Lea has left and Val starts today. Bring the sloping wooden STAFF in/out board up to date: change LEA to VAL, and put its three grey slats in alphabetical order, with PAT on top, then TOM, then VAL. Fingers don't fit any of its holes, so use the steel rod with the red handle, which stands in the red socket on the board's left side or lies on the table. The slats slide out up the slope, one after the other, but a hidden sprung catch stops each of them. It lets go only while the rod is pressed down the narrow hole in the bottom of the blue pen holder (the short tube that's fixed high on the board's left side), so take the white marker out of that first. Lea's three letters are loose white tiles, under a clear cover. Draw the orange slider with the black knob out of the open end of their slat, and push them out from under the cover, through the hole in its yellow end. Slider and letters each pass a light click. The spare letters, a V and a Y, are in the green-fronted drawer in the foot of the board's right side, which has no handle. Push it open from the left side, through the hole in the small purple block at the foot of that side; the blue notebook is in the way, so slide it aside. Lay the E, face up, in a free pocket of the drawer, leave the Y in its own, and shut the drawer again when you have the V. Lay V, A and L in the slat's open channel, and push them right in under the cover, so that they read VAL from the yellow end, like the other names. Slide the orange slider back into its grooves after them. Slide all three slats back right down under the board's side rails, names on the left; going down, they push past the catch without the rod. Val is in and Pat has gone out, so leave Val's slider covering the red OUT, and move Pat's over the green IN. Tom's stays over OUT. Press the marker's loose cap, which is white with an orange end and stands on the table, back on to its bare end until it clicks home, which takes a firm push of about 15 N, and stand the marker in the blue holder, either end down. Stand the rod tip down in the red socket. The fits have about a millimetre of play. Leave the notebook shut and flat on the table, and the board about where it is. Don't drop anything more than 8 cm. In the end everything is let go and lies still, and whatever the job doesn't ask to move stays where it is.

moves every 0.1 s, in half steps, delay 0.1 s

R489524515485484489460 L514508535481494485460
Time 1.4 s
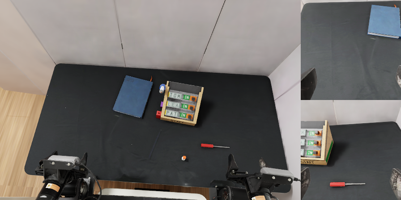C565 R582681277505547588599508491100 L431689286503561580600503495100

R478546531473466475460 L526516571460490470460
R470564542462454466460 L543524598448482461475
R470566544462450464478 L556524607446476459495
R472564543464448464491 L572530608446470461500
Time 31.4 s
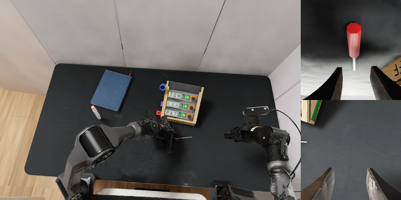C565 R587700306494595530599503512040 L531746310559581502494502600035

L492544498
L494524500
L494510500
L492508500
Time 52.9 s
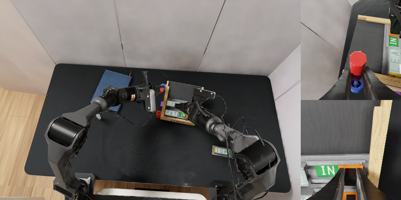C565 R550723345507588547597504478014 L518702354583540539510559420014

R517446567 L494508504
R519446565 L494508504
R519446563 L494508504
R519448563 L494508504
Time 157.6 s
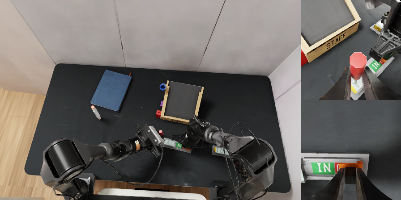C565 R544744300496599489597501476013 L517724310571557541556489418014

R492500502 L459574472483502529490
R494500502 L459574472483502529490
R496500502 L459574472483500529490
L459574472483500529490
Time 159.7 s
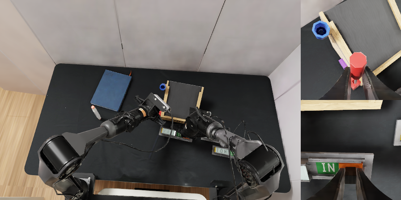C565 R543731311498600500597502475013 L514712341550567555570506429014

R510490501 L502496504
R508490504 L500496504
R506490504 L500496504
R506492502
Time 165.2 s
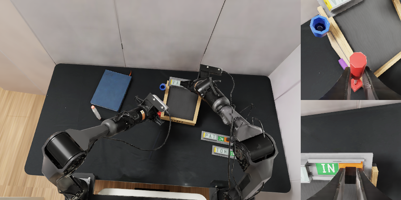C565 R554710362504588548598506480013 L514716342553565554569504428014

R504502496
R504502496
R504500498
R504500498
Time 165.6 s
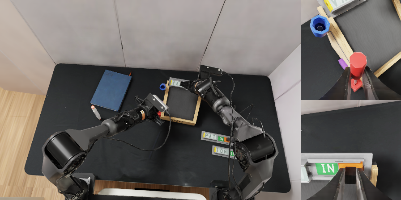C565 R554710362504588548598506480013 L514716342553565554569504428014

hold
R502500498500500498515
R502500500500500498515
R502500500500500500511
R498498502
R494496504
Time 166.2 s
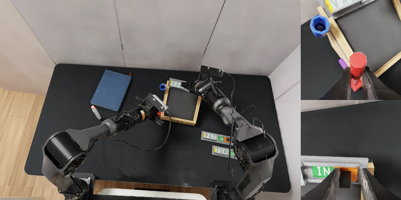C565 R555711361505589546598505479027 L514716342553565554569504428014

R494496504
R494496504
R493478514
R491460524
R476456541500496498540
R462468548498492494540
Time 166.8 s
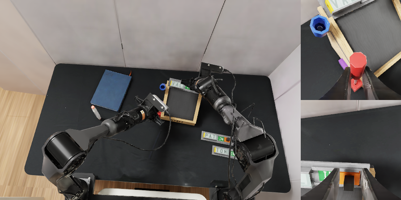C565 R554704366505587549598506480041 L514716342553565554569504428014

R447496551493484482527
R432516548491476474508
R449528529493482478500
R474530509495490486500
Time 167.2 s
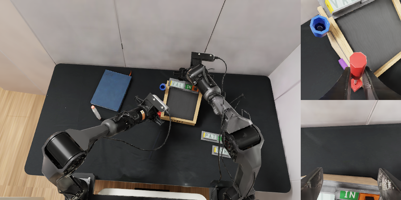C565 R544704374508587548600496491068 L514716342553565554569504428014

R493530488496498494500
R497530476494502498500
R496534470494502500500
R490526468496502500500
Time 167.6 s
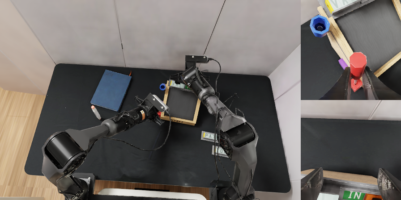C565 R545709370510589544599494490068 L514716342553565554569504428014

R486524467
R484530463
R484534459
R484536459
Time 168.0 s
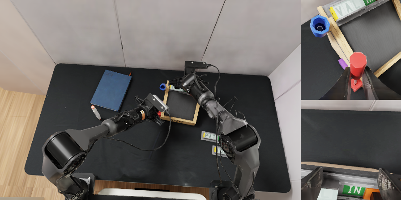C565 R544712365510589545599494489068 L514716342553565554569504428014

R482538457
R482536457
R484534459
R484532459
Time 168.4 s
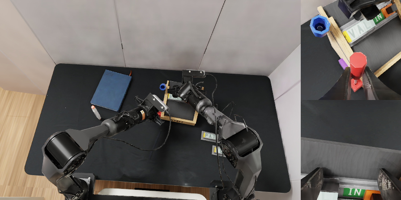C565 R542719358511590543599492490068 L514716342553565554569504428014

R482534453504500504500
R477534449506498504500
R475536445506498504500
R475538445506498502500
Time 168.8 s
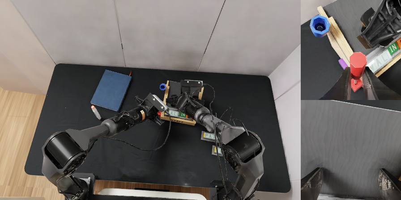C565 R540725349511589544599493491068 L514716342553565554569504428014

R480530455
R482524465
R489512481
R492504492
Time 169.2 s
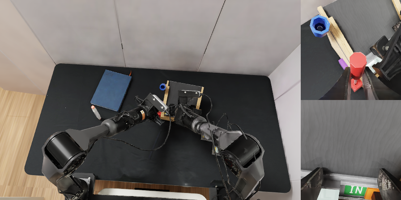C565 R538729342511588546599493490068 L514716342553565554569504428014

R494504496
R494504496
R494504496
R494504496
R496504496
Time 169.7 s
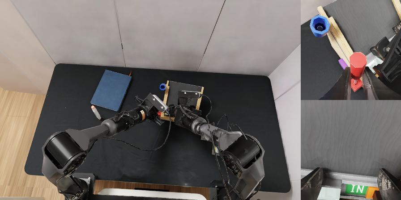C565 R538729342510588547599494490068 L514716342553565554569504428014

R496504496
R498504496
R498504496
R498504498
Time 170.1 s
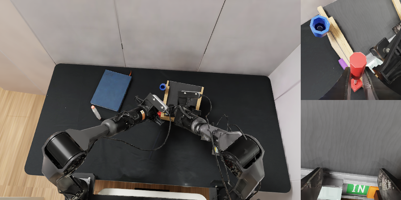C565 R537729342510588547599494490068 L514716342553565554569504428014

R500502498
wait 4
R499472488
R501442478
R547436474490506503471 L502502498
R599440477484514505471 L504504496
R636468467476516507484 L502508498
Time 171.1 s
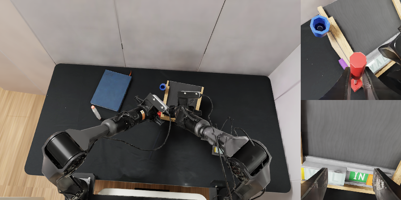C565 R540721338507590544600496493041 L514716342553565555569505428014

R650492454470516508500 L502512498
R643514439468512508500 L504516498498502502490
R634526427468510508500 L504516498
R626536417470508508500 L502514498
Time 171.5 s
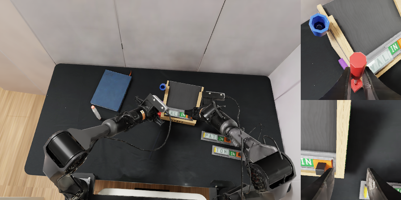C565 R564723329505596527599498487040 L514717342553565554569504428014

R620540412470508506500 L500510498
R613540406470508506500
R609540404470508508500
R607536398470508510500
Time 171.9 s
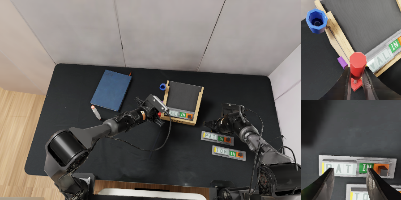C565 R583731313503600509599499484040 L514719342553566554569504428014

R605534394470508510500
R593524401472506509500
R582518412476506509500
R561510433482504507500
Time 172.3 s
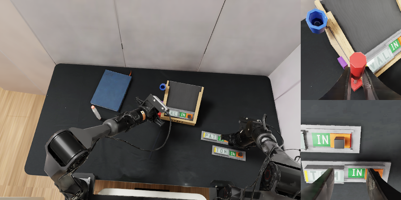C565 R600736297498600495598501481040 L514719342553566554569504428014

R545506450486504507500
R526504469490504505500
R513502481492504504500
R505500490494504502500
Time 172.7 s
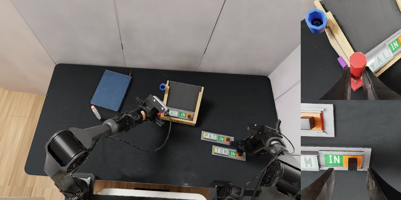C565 R605737292496600491598502481040 L514719342553566554569504427014

R504500492496504502500
R504498492496506502500
R504498492496506502500
R502498494
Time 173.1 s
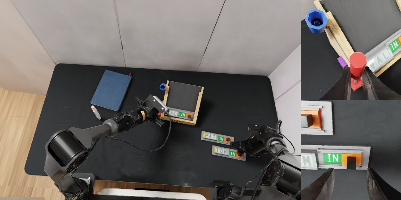C565 R605737291495599489598502481040 L514719342553566554569504427014

hold
hold
R502498504
R502498504
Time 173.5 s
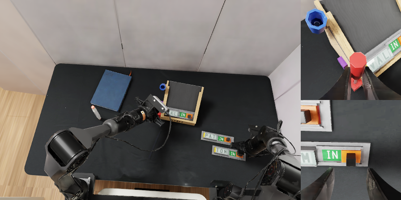C565 R605737291495599489598503480040 L514719342553566554569504427014

hold
hold
hold
hold
R502520502500500500483 L500516502
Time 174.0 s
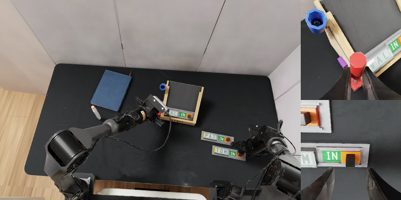C565 R605737291495599489598503480040 L514719342553566554569504427014

R502538502502500500483 L500532502
R502548504502500498492 L500542504498498502490
R502552504 L500544504
R502536502 L500528504
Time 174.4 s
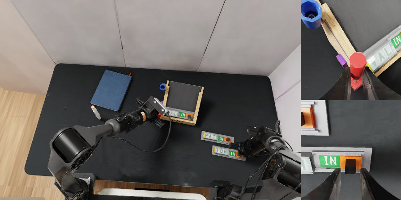C565 R605743291494599488597503478023 L514725342552567553568505427014

R500518502 L500514502
R502506502
R502504500
R502504500
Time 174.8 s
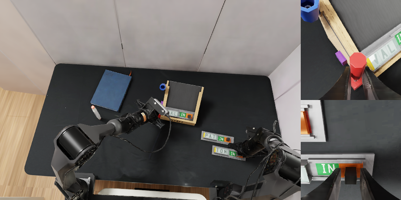C565 R605745291494599488597503477023 L514726342552567553568505427014

R500504500
hold
hold
hold
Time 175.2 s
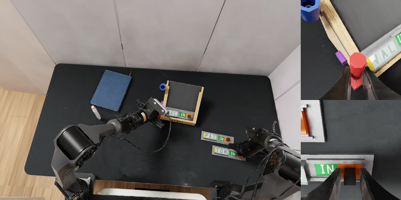C565 R605745291495599489598503478023 L514726342552567554569505428014

hold
hold
R500500500500500500477 L500500500500500500531
R500500500500500500477 L500500500500500500531
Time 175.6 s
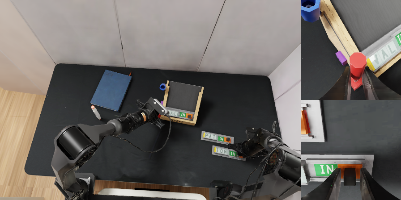C565 R605745291495599489598502479013 L514727342551567554569505428030

R500500500500500500488 L500500500500500500523
R500500500500500500488
R500500500500500500488
hold
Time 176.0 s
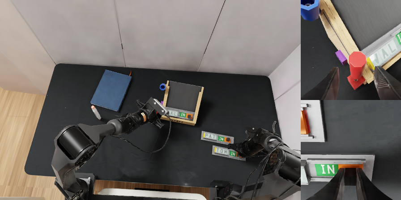C565 R605745291495599489598502479013 L514727342551567553569505428044

hold
R498470502 L481476485
R494440506502500502490 L462456468
R476414539510500497490 L428450472492488506500
R456402570516502497490 L405454481483478513500
R439402593522504495490 L378462500475466519500
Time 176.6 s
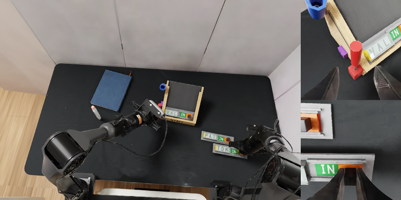C565 R601734298498600494598501481013 L503719338546571554573505432044

R431404600524506495490 L358466513471458524500
R425410602526506493490 L351464520469456524500
R421414600526506493490 L353458522471456522500
R421420602526506491490 L355454520471460520500
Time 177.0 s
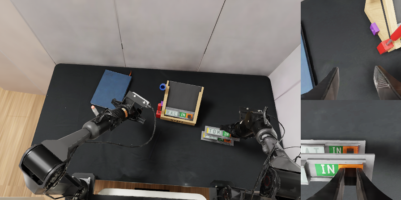C565 R590722313501600506598500480013 L481715341526582551586505449044

R421424606528506491490 L355456516473462517500
R419432608528506491490 L352462506471462516500
R419438608527504489490 L350466496469462514500
R417440608527504489490 L365480485466464510500
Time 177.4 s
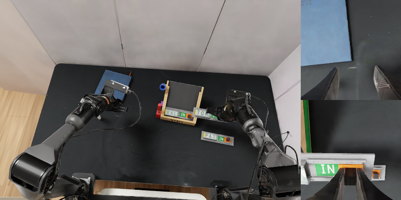C565 R576712331508597521598497479013 L456709344507591541595507468044

R417440606529506488490 L381492478466466506500
R417436604531506488490 L415500474470474502500
R417432602531506488490 L439506475476480499500
R434450588528506491490 L467508482484488499500
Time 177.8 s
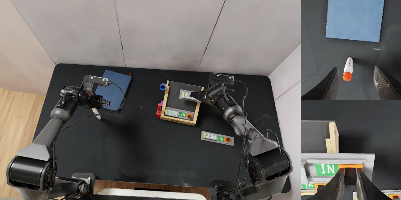C565 R561704349514592537597494477013 L440709341500596527599505484044

R452468575522506493490 L485504489490494501500
R481498553514506495490 L494500494
R502516538506504498490 L496498498
R507510522 L496498498
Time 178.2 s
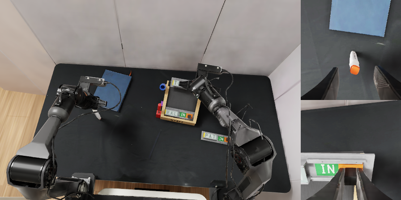C565 R555704358519589543596492475014 L438709340500597524599504485044

R503496516 L496500496
R503484514506502502490 L496500496
R503482512506502502490
R503482512506502502490
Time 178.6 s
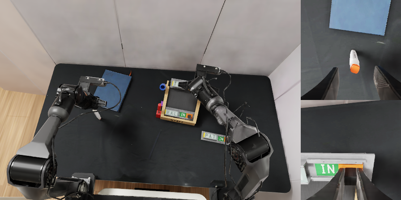C565 R554706359519589542596492475013 L438709339499597523599504486044

R505482510506502502490
R504484508
R502488506
R500490504
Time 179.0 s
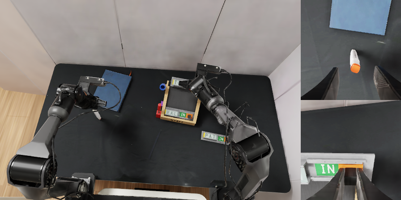C565 R555705360519588544596492474013 L438709339499597523599504486044

R500494502
R500496500
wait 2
R498504504
R495514510500498498490
R495514510
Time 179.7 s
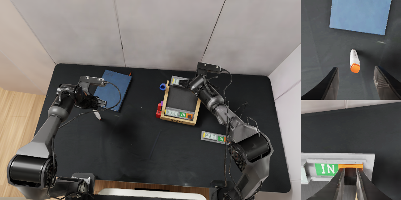C565 R555704361518588545596493474013 L438709339499597523599504486044

R492516508
R484518507496498500490
R476518507496496502490
R484522507498494506490
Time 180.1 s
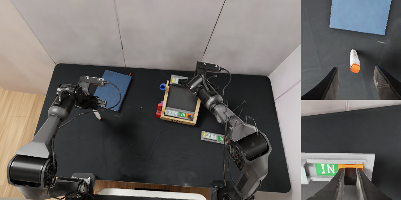C565 R554705363519587545596493474013 L438709339499597523599504486044

R492526506499492510490
R496530506499490512490
R500532504499490512490
R502526496498492508490
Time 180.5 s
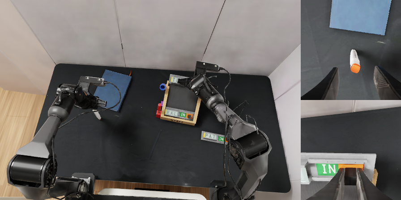C565 R553708365511587547598500479014 L438709339499597523599504486044

R503520490498496504490
R505520484
R507520480
R505516484
